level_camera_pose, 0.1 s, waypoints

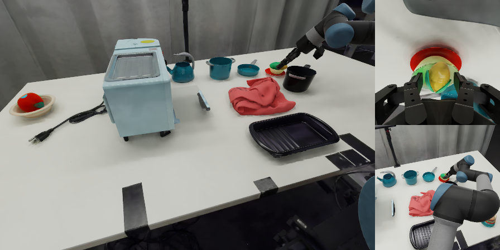R 461 361 912, -48 81 34, -58 -1 -81, 49. Camera 416, -2 63 78, 100 4 0
R615590478452581534442499419049

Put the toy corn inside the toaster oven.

R615592479452581534442500418049
